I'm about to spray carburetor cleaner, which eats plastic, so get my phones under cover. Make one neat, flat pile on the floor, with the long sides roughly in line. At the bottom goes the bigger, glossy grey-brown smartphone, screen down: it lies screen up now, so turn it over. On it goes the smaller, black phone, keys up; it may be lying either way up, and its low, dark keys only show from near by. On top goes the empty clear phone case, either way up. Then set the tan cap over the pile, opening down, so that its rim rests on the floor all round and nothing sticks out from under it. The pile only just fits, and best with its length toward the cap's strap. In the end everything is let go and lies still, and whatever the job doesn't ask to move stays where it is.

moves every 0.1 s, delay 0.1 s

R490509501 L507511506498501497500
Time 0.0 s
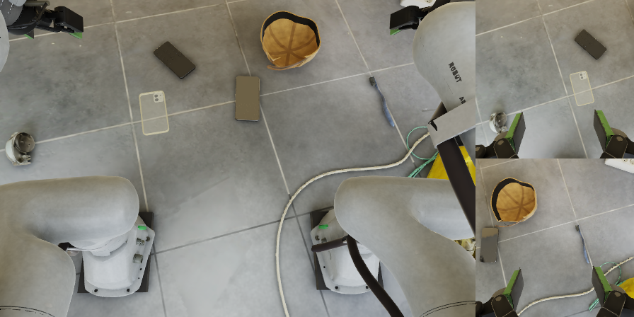C569 R599626372501586550600497502088e587585221 L420631369502590544600498499087e437583221

R479518502498500500500 L514522513495501494500
R469527504496501500500 L520531520492502489500
R463532506494502501500 L524537526490503486500
R461534508493502501500 L525539530489504484500
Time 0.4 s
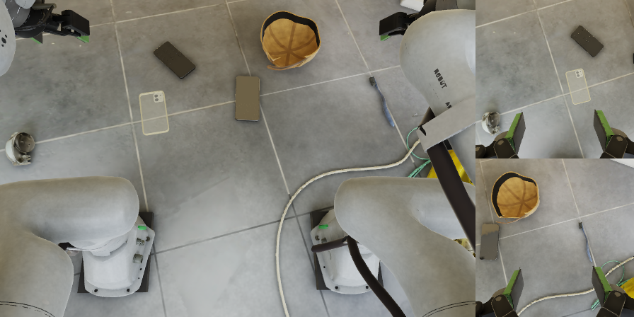C569 R594631372502588548600496503088e587584221 L423637370507591541600493499087e436580225

R472525508495502502500 L519527525491504488500
R473525509494502502500 L518525526492504489500
R471527510494503502500 L519524528492504489500
R467531510493503502500 L521528530492504487500
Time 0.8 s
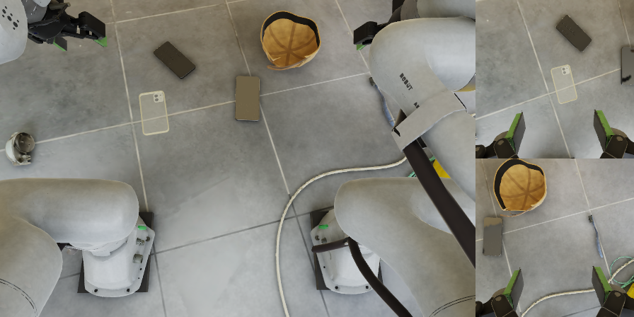C569 R585640373502591541600497503088e588579226 L429649376521593530598479498087e429569239

R471526509495502502500 L518524526493503490500
R470528509494502502500 L517527528493503490500
R469529509494502502500 L519529529492504489500
R466532509494503502500 L521533531492504488500
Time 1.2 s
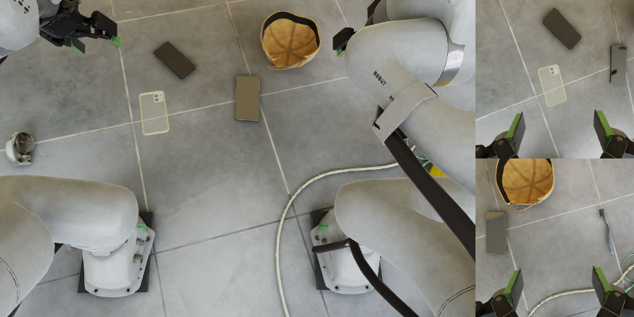C569 R578647374502593537600497502088e588575232 L434656381530592523595470498087e425563251

R471527509495503502500 L516527528493503490500
R470529509495503502500 L516530529492503491500
R468531509495502502500 L518531530492503489500
R464533509494502502500 L520534531491504488500
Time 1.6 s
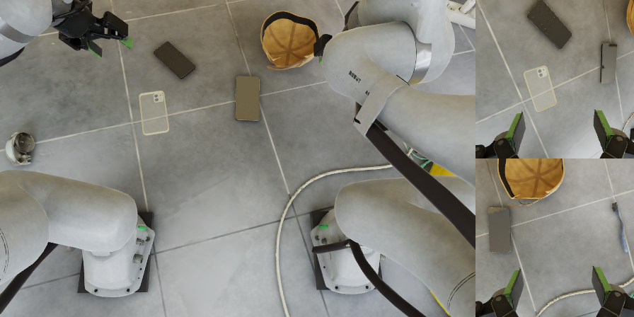C569 R570656375502595532600497502088e587569239 L439666386541590515591459498087e423559267

R470527508495502502500 L515528526492504490500
R469528509494503502500 L515529526492504491500
R467529511494503502500 L517529528492503491500
R463531512494503502500 L520532529492504490500
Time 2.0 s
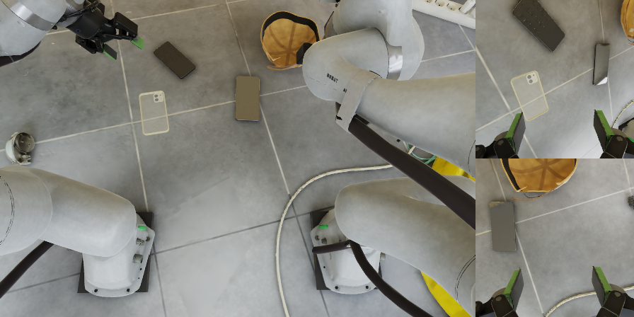C569 R563665376502596527600497501088e586564249 L444675392551586507586449500087e426558286

R468525511495502502500 L515526524494503492500
R467528511494502502500 L509518519496503495500
R466530512494503503500 L505508513498502497500
R463533512493503503500 L503498509
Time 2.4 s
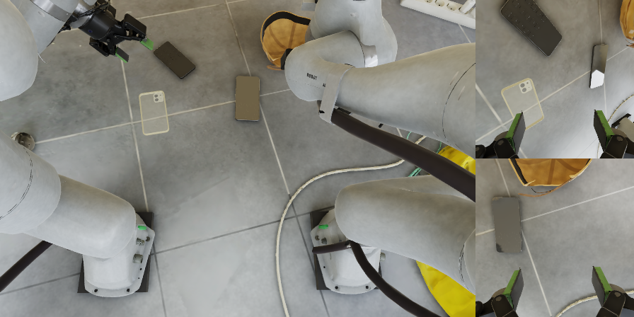C569 R555674377503597522600497501088e583560260 L447684397556583500583444502087e431559301

R469527510494503503500 L504494506
R468529511494503502500 L504493504501500497500
R467531512494503502500 L504495503
R464535512494503502500 L503496502
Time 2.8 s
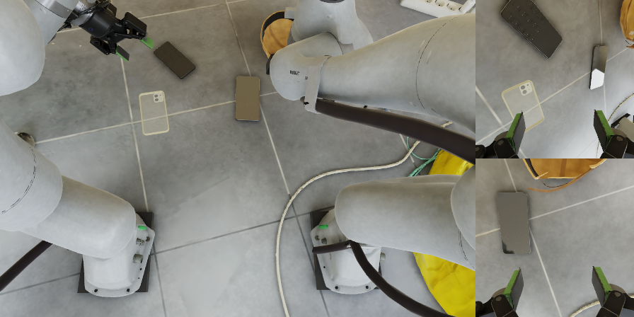C569 R547682378502599517600498500088e581558273 L447683398556583500583444502087e431560303

R472528511495502501500 L503498501
R473531513494502501500 L502499501
R474533514494502500500
R471536515494502500500
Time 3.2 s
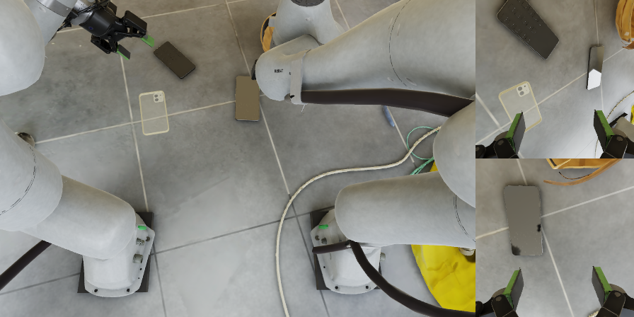C569 R539691379501599511600499500088e578557286 L448683399558582500582442501087e431560303

R475530513495502501500
R474533513495502501500
R474535513495502501500
R473537512495502501500
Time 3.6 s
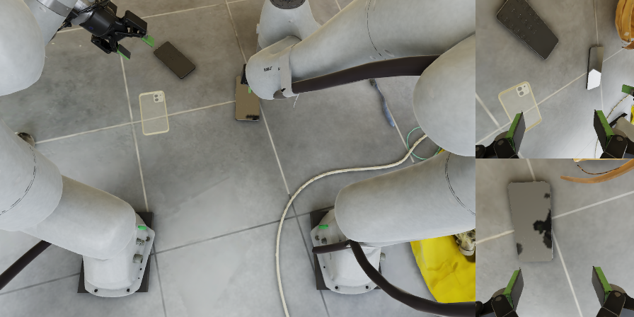C569 R532701380501600505600499499088e576560300 L448682399558582500582442501087e431560303

R475532511496502501500
R478530510497502501500
R481527509
R484524508
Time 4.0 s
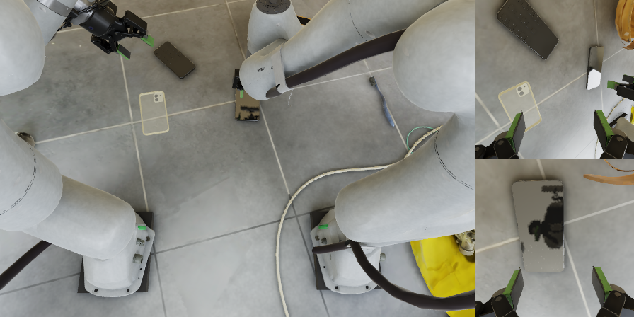C569 R527710382500600501600500498088e575564313 L448682399558582500582442501087e431560303

R487520507
R489517507
R491514507
R492512507
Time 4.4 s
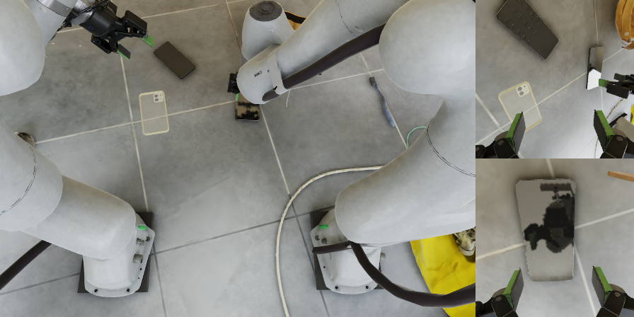C569 R524716382500600500600500498088e574567319 L448682399558582500582442501087e431560303

R493511506
R493511506
R493511506
R494509506
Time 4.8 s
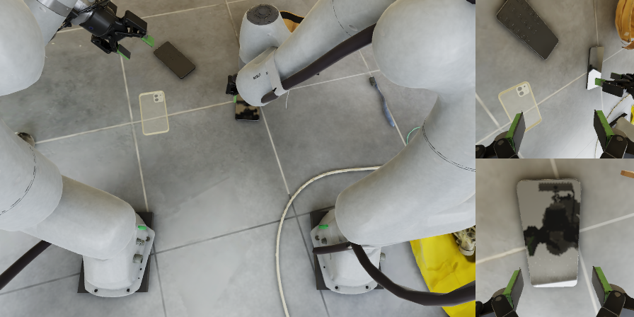C569 R523718383500600500600500498088e573568322 L448682399558582500582442501087e431560303

R495506506
R496504506
R496503506
R497502505
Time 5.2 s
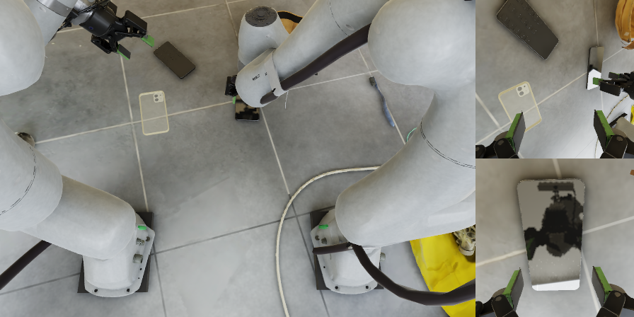C569 R522720383500600500600500498088e572569323 L448682399558582500582442501087e431560303

R497502505
R497502504
R497502503
R498502501
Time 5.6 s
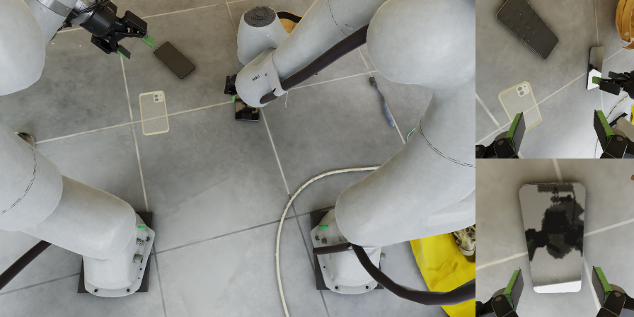C569 R522720384500600501600500497088e572570324 L448683399558582500582442501087e431560303

R499501500
hold
hold
hold
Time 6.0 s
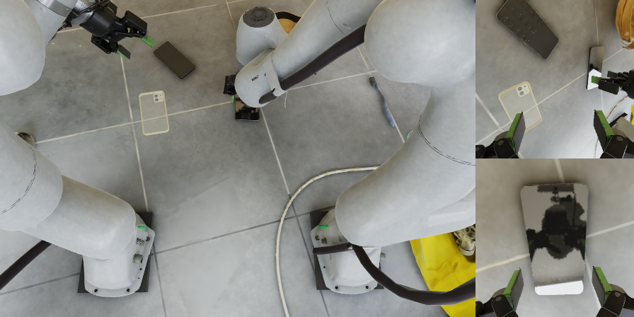C569 R521721384500600500600500497088e572570325 L448683399558582500582442501087e431560303

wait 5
R501503499499500500500
R501507499
R501511498
R501514498
R500514497
R499511498
R499508499
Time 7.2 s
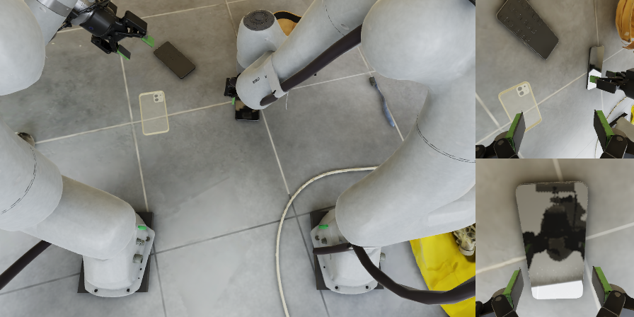C569 R522723384500600500600500497088e571571326 L448683399558582500582442501087e431560303

R499505500
R499504500
R499505500
R498507500
R498509500
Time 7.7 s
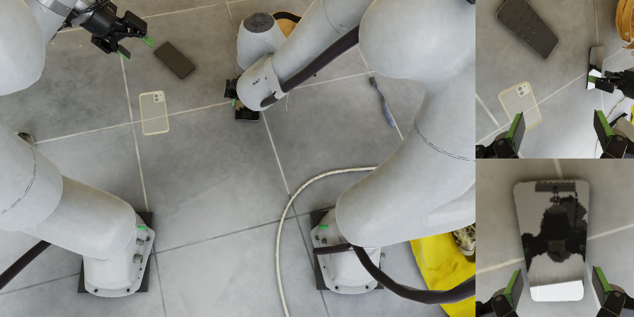C569 R522724383500600500600500497088e571572327 L448683399558582500582442501087e431560303

R498510500
R499509501
R499506501
R499504501
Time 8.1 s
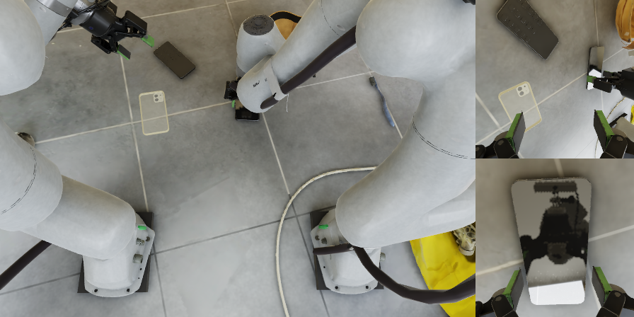C569 R522726383500600500600500497088e570573328 L448683399558582500582442501087e431560303

R498503501
R498503501
R499503501
R499503500
hold
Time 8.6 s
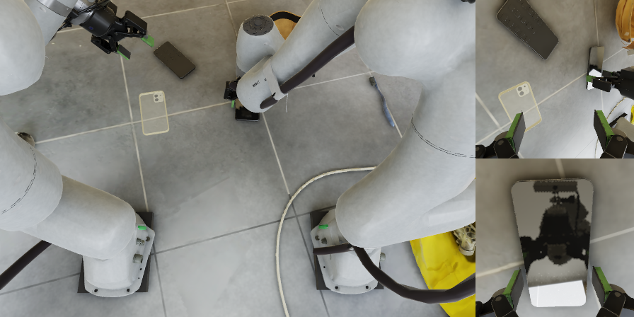C569 R521727383500600500600500497088e570573328 L448683399558582500582442501087e431560303

hold
hold
hold
hold
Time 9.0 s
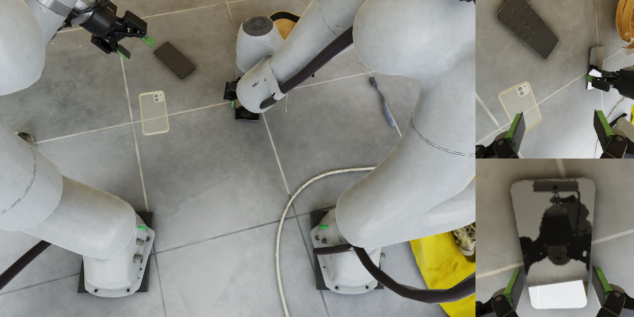C569 R521727383500600500600500497088e570574329 L448683399558582500582442501087e431560303

R501499500500500500460
R501499500500500500460
R501499500500500500460
R501499500500500500460
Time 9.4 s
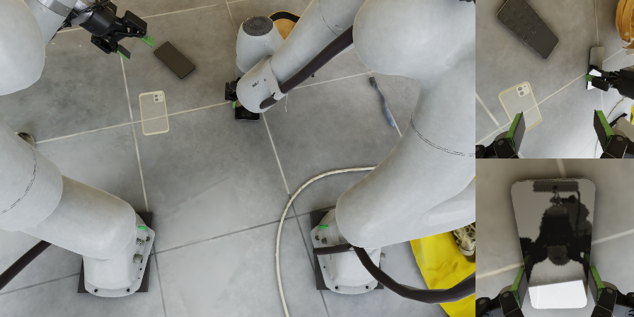C569 R521727383500600500600500497077e570574329 L448683399558582500582442501087e431560303

R501499500500500500460
R501499500500500500460
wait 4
R501484500 L509497503500500495500
R501469500 L517493506500500489500
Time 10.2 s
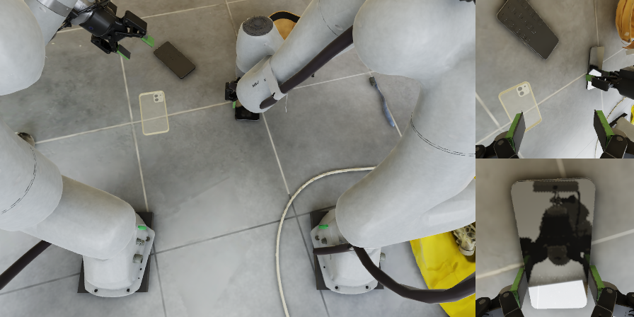C569 R521727383500600500600500497077e570573329 L448682399558581501581442501087e431560303

R501469500 L516494505500501490500
R501457499 L515496505500501489500
R502449498 L515497506500501488500
R502442497499498501490 L517497506499501485500
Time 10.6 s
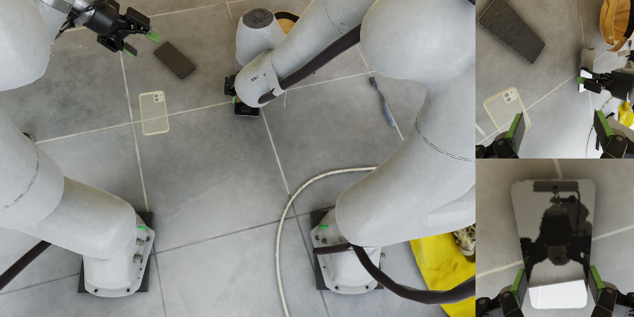C569 R521721385500600500600500495077e572571325 L453681401566575502575434501087e432561305

R503450497 L513499504499501488500
R504450497500498506490 L515499505499501488500
R503450497500498510490 L520498506499501486500
R505449496500497513490 L524496507499501484500
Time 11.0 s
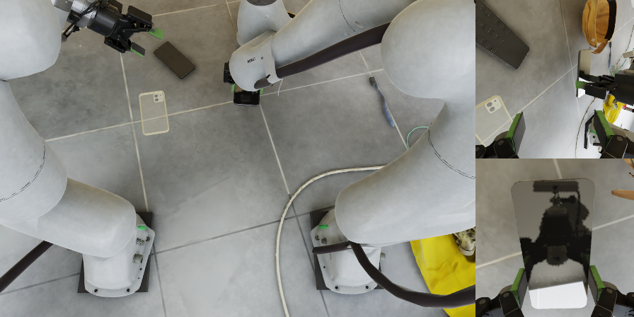C569 R519708387496600500600504495077e574565316 L458680402576565502565424501087e433562311

R507448497501497518490 L529496509499501481500
R506448498501497522490 L534496511500501479500
R505451499502497524490 L538497512500502477500
R504454500502497525490 L541497512499502476500
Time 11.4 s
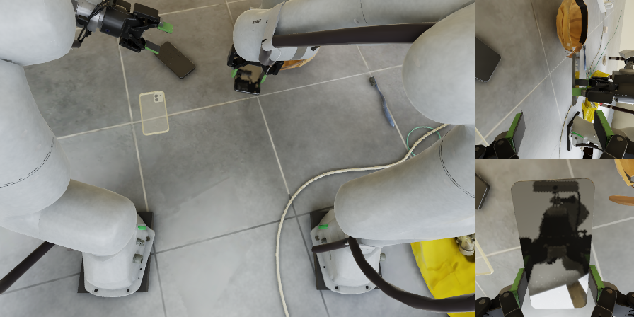C569 R519695389475597499597525495077e577561306 L467678405588548502548412500087e435566318

R502459501503497526490 L542498512499502475500
R500462503503498527490 L542498511499501475500
R499466504503498527490 L542498510499501475500
R497469506503498528490 L542497509499501475500
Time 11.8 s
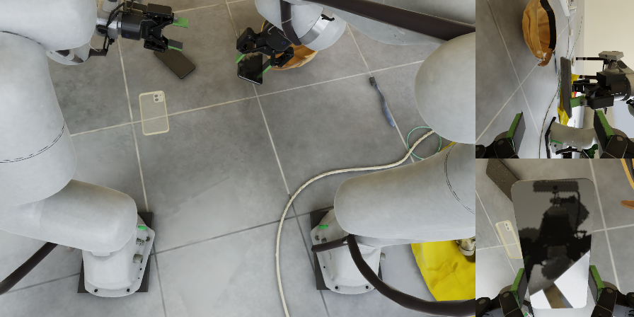C569 R520684391450587499587549496077e578559300 L481677409597524502524403500087e436573329

R495472507503498526490 L543497508499502481500
R493474508503498525490 L544497507500502486500
R491476510503498523490 L544496506500502490500
R489478513503498525490 L531494502500501494500
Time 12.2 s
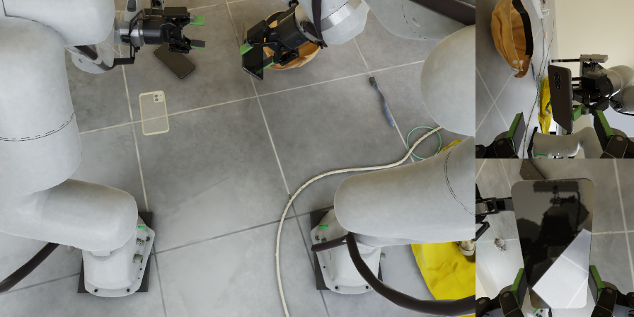C569 R520679392431573499573568496077e581559301 L494677412600504502504400499087e438580338

R487480516503499528490 L517495499500501497500
R487484519503499531490 L505496498
R488488522503499532490 L501497497
R488491524504500532490 L501497497
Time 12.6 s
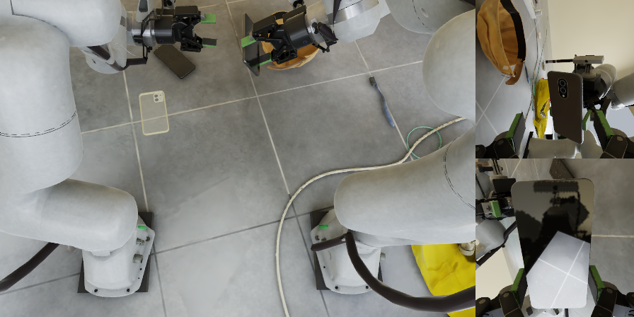C569 R518674393416554498554584497077e583560305 L500676413600500501500400499087e440582339

R487492525504500533490 L500497497
R485493524504500533490 L500497497
R485494524504501533490 L500497497
R484497523504501527490 L501498497
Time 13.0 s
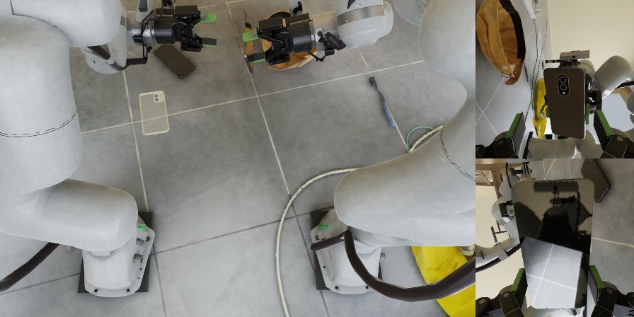C569 R515674396404528497528596497077e587566319 L500676413600500501500400499087e440582339

R483499521504502520490 L501499497
R484498519504502515490 L501499497
R484494516504502512490 L501499497
R484491514505502510490 L501499498
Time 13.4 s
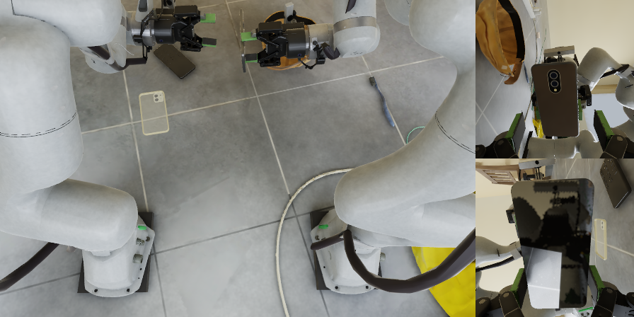C569 R512677399401511497511599496077e591573331 L500676413600500501500400499087e440582339

R484491513505502509490 L500499498
R484492512504502509490 L500499498
R485493511504502509490 L499499499
R487493510504502508490 L499498499
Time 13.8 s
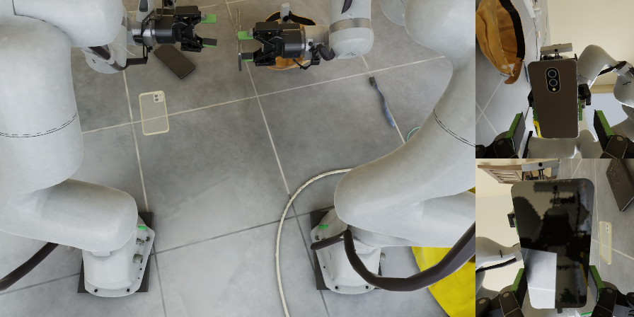C569 R510677401400507497507600496077e591575334 L500676413600500501500400499087e440582339

R490492510504502507490 L500498499
R492491510504503507490 L500498499
R493490509504503506490
R493489508504503506490
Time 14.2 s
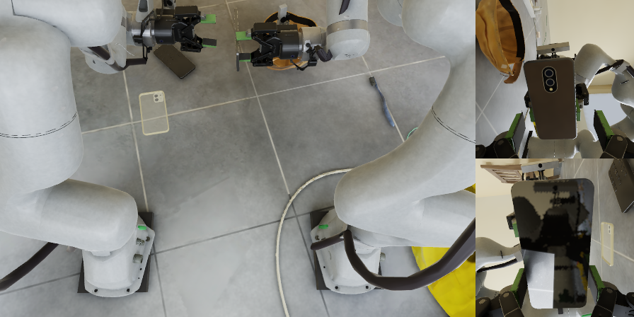C569 R509678401400505497505600496077e591577336 L500676412600500501500400499087e440581339

R493489508504502505490
R494492506503502504490
R496495505502501503490
R499498503
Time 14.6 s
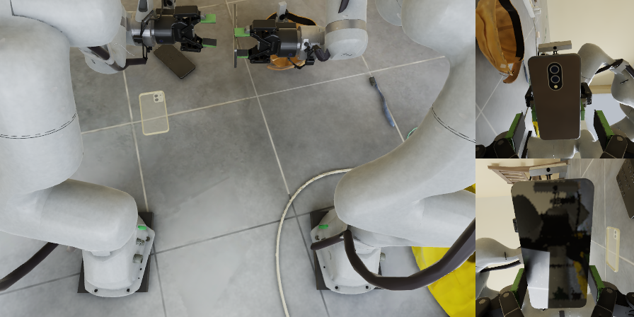C569 R507676403400502499502600499077e591577336 L500675412600500501500400499087e440581339

hold
hold
hold
hold
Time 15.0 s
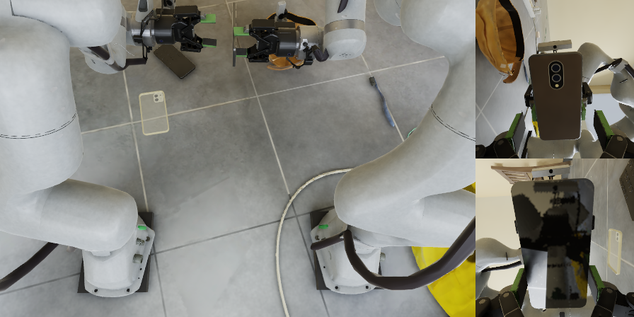C569 R507676403400500499500600500077e591578337 L500675412600500501500400499087e440581339

hold
hold
hold
hold
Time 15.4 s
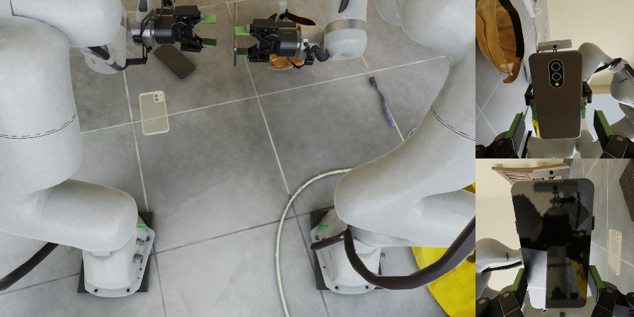C569 R507675404400500499500600500077e592578337 L500675412600500501500400499087e440581339

hold
L509501501
L517501502499500500500
L518500502
L521500503
L519499504
L518499505
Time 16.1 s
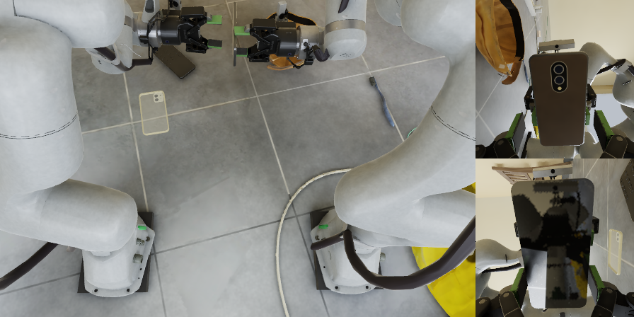C569 R507675404400500499500600500077e592578337 L505676412600501500501400500087e441581339

L515498506
L511498506
L508498506
L506498506
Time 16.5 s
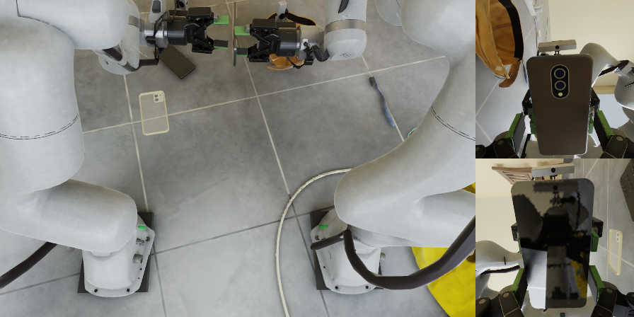C569 R507675404400500499500600500077e592578337 L508676412600501500501400501087e443581338

L507498506
L510498506
L511498506
L512498505
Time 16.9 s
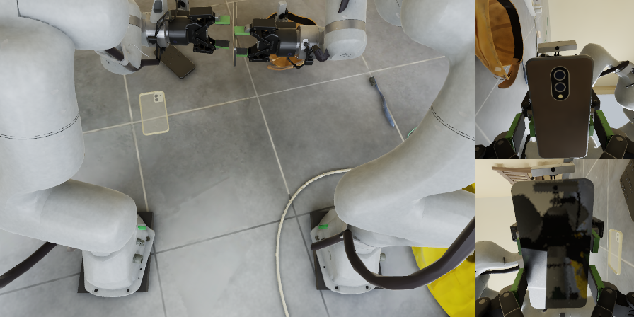C569 R507675404400500499500600500077e592578337 L509676412600501501501400501087e443581338

L510498505
L507498505
L504498506
L503498506
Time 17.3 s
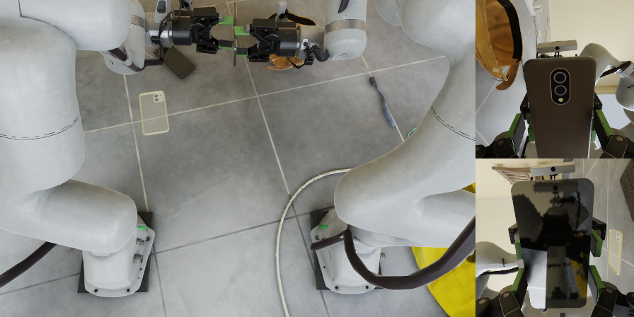C569 R507675404400500499500600500077e592578337 L511676412600501500501400501087e444581338

L503498505
L502500503
L502501502
hold
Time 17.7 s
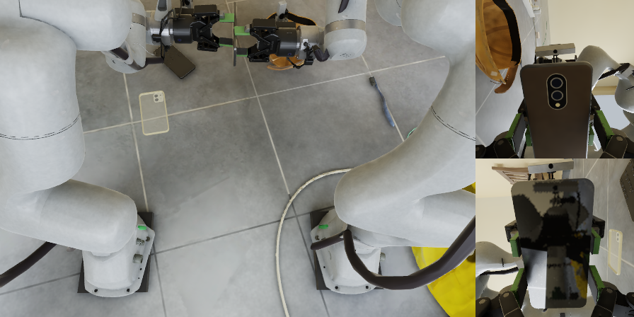C569 R507675404400500499500600500077e592578337 L512675413600500501500400500087e444581338

hold
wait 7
L500502500499500499460
L500501500499500499460
L500500500500500499460
